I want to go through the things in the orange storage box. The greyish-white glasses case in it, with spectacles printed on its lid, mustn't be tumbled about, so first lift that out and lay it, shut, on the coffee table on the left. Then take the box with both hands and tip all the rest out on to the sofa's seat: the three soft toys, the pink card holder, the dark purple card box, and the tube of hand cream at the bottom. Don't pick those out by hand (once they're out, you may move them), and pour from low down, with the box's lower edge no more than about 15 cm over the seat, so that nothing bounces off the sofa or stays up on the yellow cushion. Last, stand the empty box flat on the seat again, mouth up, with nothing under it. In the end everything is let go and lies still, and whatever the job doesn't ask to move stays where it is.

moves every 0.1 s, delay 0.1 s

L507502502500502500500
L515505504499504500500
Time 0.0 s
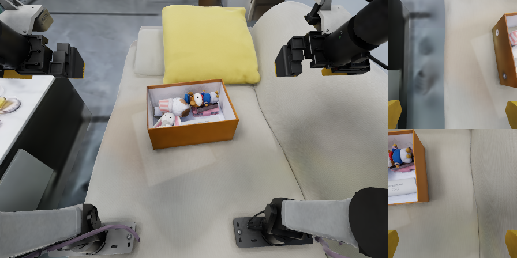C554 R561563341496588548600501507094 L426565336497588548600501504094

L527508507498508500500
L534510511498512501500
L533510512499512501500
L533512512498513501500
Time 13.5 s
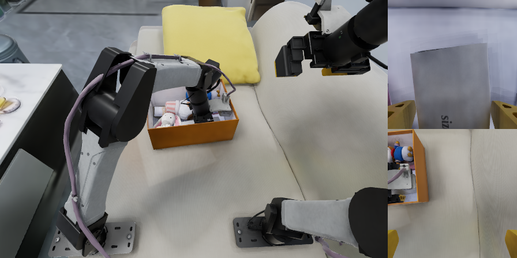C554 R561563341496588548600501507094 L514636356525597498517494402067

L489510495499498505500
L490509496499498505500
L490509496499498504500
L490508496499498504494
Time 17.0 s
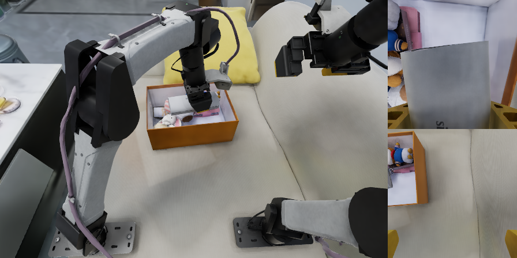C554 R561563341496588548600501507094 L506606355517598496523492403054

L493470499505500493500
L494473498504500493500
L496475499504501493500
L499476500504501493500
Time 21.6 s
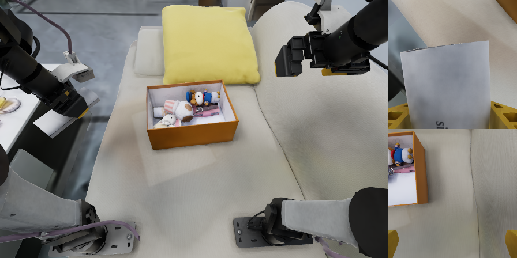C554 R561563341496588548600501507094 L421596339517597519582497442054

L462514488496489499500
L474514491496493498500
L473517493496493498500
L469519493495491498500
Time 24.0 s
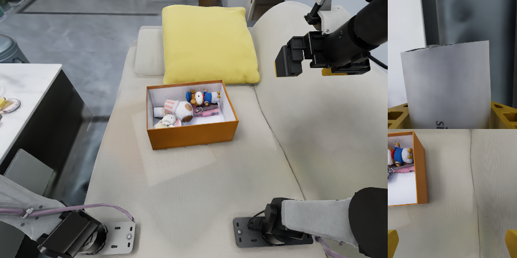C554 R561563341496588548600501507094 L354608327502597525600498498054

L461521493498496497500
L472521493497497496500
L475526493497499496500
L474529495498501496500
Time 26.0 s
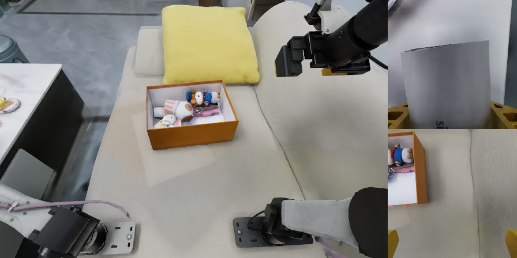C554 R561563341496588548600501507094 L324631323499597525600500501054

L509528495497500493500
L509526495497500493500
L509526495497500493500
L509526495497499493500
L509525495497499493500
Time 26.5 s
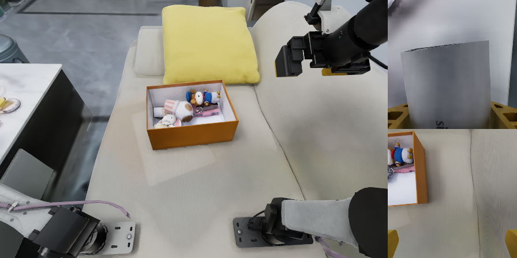C554 R561563341496588548600501507094 L324633323499597525600500501054

L508522495498499494500
L506514497498499496500
L503505498
hold
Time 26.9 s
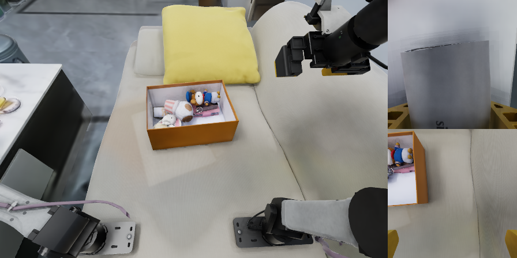C554 R561563341496588548600501507094 L326639322505597523600495501054

hold
hold
L500498501
L499498500
L499498500500500500524
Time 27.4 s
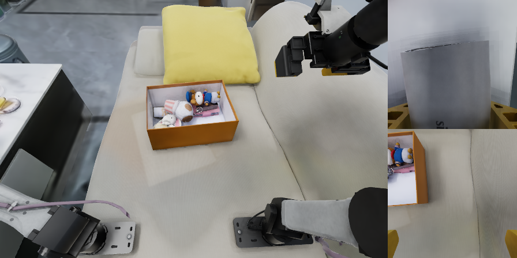C554 R561563341496588548600501507094 L327639322505597523600494502054

L499499501500500501524
L499491501500500501514
L499484500
L499469501
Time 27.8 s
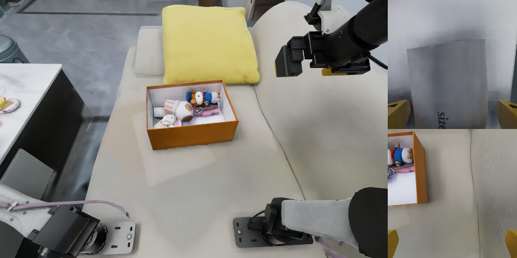C554 R561563341496588548600501507094 L327639322506597522600493502077

L496455504501501503500
L494451505502501505500
L504458510502500505500
L518466513501500503500
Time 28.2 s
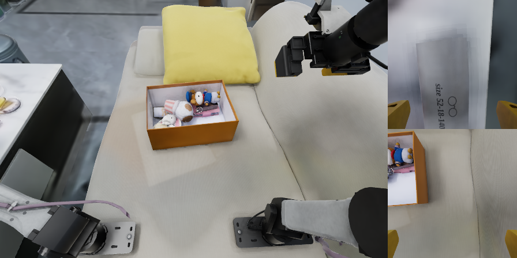C554 R561563341496588548600501507094 L328629321507597522600492502078

L528464515
L534462521500500505500
L537466523500500506500
L540472520500499504500
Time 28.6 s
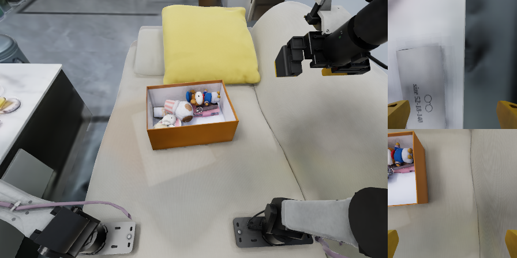C554 R561563341496588548600501507094 L337622325508597521600492503078

L527480513499499503500
L526483512499498503500
L530483513499498504500
L538480516499498504500
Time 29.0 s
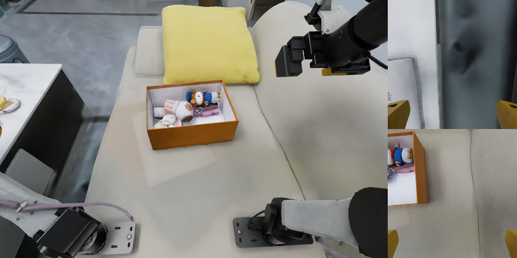C554 R561563341496588548600501507094 L346619329507598521600492504078

L527479515500499504500
L527479514500498504494
L530483513499498504494
L537482514498497504500
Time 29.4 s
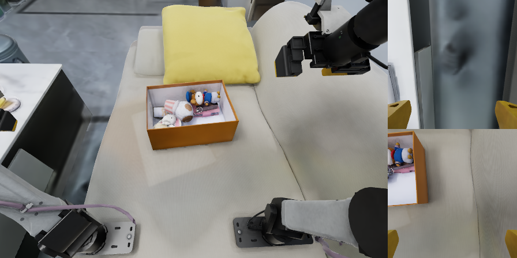C554 R561563341496588548600501507094 L357616334507598519600492504075

L527482514500498504500
L526481514500498504494
L529483513500497504494
L536483514499497504495
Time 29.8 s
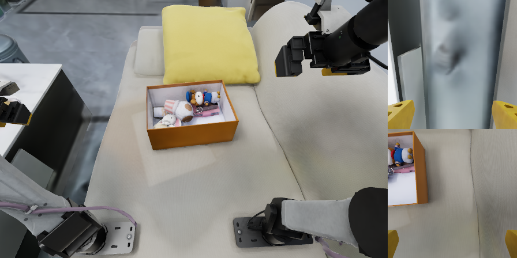C554 R561563341496588548600501507094 L368613338506598517600493506068

L528484512500498504500
R498502503 L527483512500497504492
R496505505 L530484512499497504493
R495507508 L536484514499497504500
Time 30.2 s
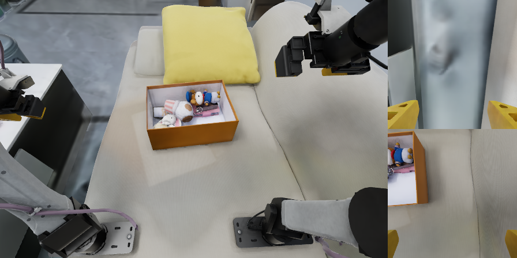C554 R561563341496588548600501507094 L379611343505599515600494508060

R496508506 L528485511500498503500
R492513510498501500490 L528485509499497503494
R488518516497501500490 L531485509499496503494
R485524520495501500495 L538483512499496503495
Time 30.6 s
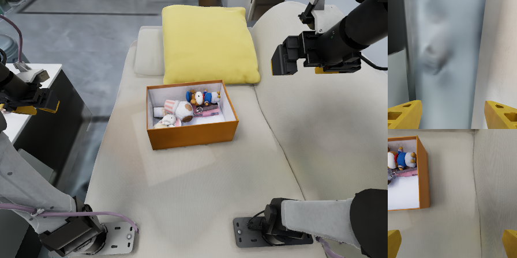C554 R559564343495587549600501509089 L387609347504599514599494509055

R491520514495502500500 L529484509500497503500
R491520515494502499492 L527484508500497503492
R489520518494502498492 L530484510499497503493
R485523523492501498500 L537482513500497504500
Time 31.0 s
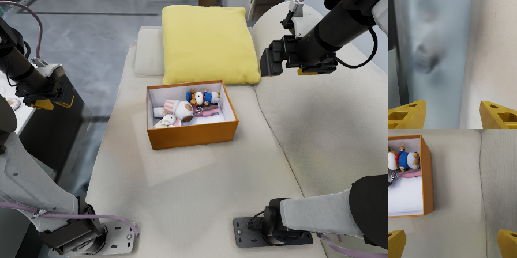C554 R554570349494589545599502510079 L400607351505599510599494511046

R491517517494502498500 L527481514502497504500
R491512518495502498492 L524480514503496505500
R489508521496501498492 L527479515503496505500
R484512525495500498500 L535480517502497504500
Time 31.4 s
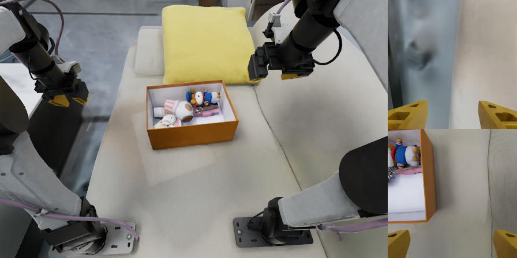C554 R551577354494593536599502511073 L410606354505600507599495512044

R489511517495500498500 L526482515503498504500
R489512516494500498492 L525486515503497503500
R488510519494500498492 L529490514501496503500
R484514524493500497500 L537491516500497503500
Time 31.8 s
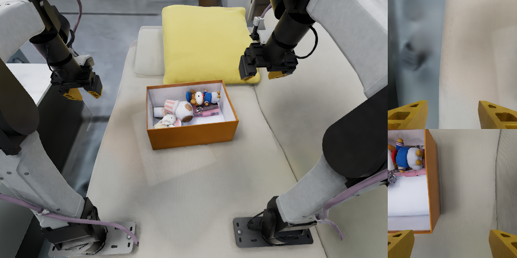C554 R546583361495596529599502513064 L421603358503600508599496514044

R489512517495500498500 L528494514500498503500
R489513517495500498492 L526497513500497503500
R488511519495500498492 L529498513500496503500
R484516523493499497500 L536497516500497503500
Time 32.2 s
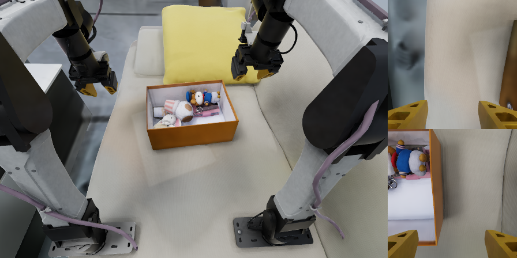C554 R541588367496598521599501514056 L432602361502600507599497515044

R488515517494500498500 L528497513500498503500
R489516516495500498492 L527498512501497503500
R489514517496500498492 L528499512501497503500
R487515519496500498500 L531499512500498503500
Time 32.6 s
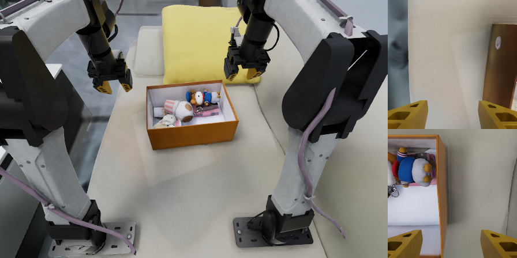C554 R537593373496599514599501516049 L443602364502600505599497516044

R489516514495500498500 L527500511500499503500
R491514512496500498495 L521500510501498503500
R493510510498500498495 L517499509502498503500
R493509510 L515499508502499503500
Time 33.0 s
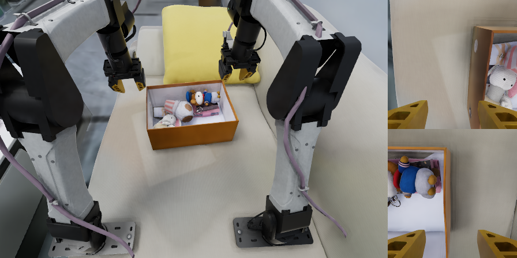C554 R534598377497600508599501516044 L451603366502600505599498517044

R494509507499500498500 L514499507501500503500
R495508506 L511499506
R496507506498501498500 L510499506501500503500
R496507506 L509499506502500503500
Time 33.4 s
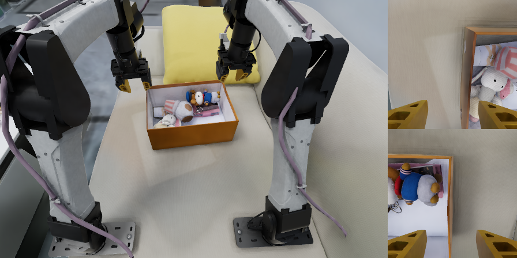C554 R532601379497600507599501517042 L456603367501600504598498518044

R496508506 L509499506502500502500
R496508505 L510499506
R497505504 L507498506
R498504503 L505498505501501503500
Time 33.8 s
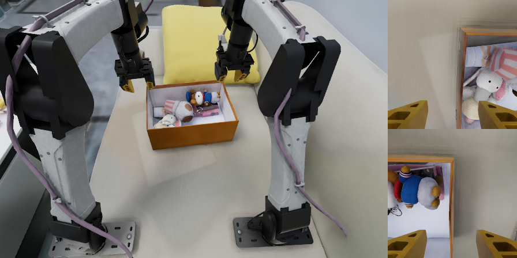C554 R531603380498600505599501517042 L458604368501600505598498519044

R498503503 L503498504501501503500
R499502503 L503498504502501503500
R499503503 L502498504502501502500
R498503503 L501498502501502503500
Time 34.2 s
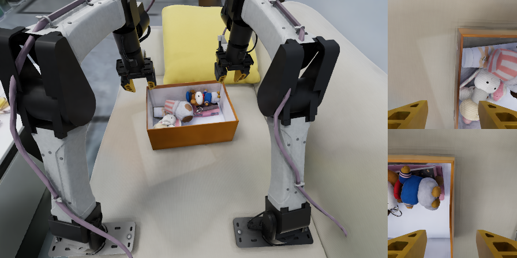C554 R531603380498600505599501516042 L459604368501600505598498519044

R499503502 L501498503
L501499502
hold
hold
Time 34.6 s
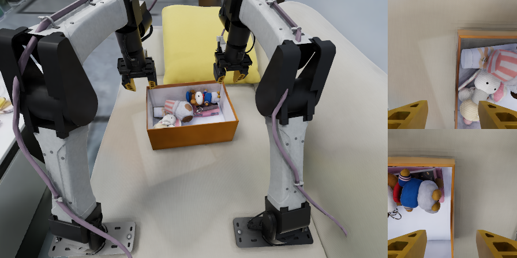C554 R531604380499600505599500516042 L460603369499600505598500518044

hold
hold
hold
R500504499 L501505500500500499495
R500509499499499500500 L501510499500500499495
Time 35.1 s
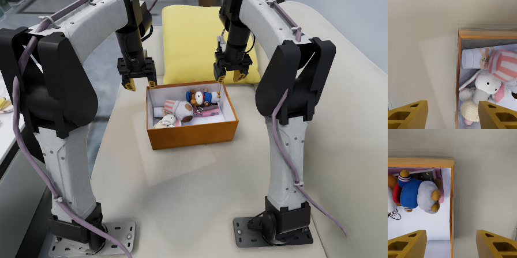C554 R531604381499600506599500516042 L459603369498600506598501518043

R502521496494500499485 L502524496495500499489
R503529492490500499485 L502532491490500498491
R503529492490500499493 L502528492491500498495
R503529491489500499493 L503529492490501497495
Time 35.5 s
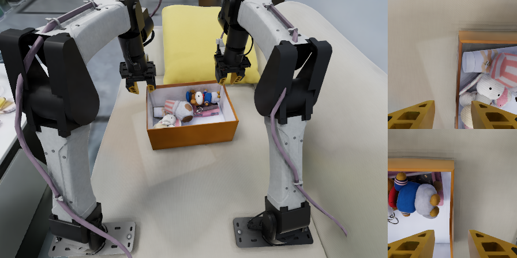C554 R531608381500600503599500516028 L459608369498600503598502518031

R503525492490500499493 L503525493491501497495
R503522493491500499500 L503524493491501496500
R503518494492500500500 L503521493492500496500
R503512496495500500500 L503516493494500497500
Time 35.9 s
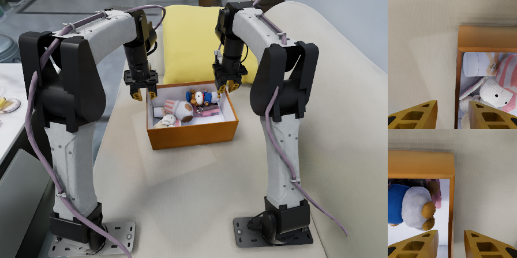C554 R531615379502600494599499516021 L460615368498600495598502517027

R502508497497500501500 L502513493495500497500
R502510497496500501500 L501513493495500497500
R502513496495500501500 L502515493495500497500
R502514496495500501500 L502515493495500497500
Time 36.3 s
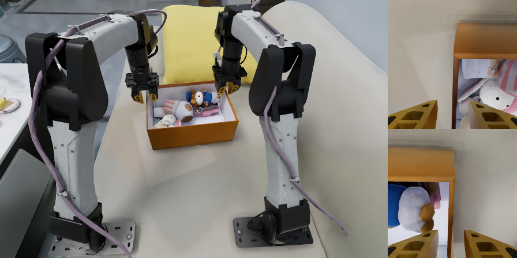C554 R531617379502600492599499516021 L461618368499600493599502517027

R501513496496500501495 L501512493496500497490
R500512496496500501495 L501509494496500498490
R499512495495500500490 L501507494497500498488
R498511494495500500492 L501506495497500498492
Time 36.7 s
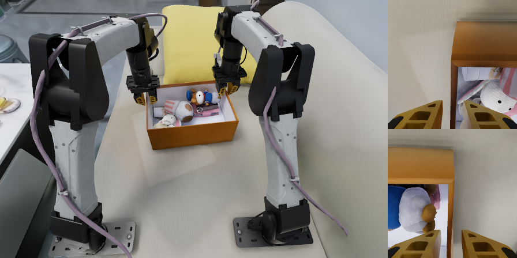C554 R531617379502600492599499516014 L461620368499600491599502517015

R499510496496500501488 L500505495497500498487
R500509496497501501492 L501505496498500498491
R499508496497500501500 L500504496
R499509495496499500500 L499504496
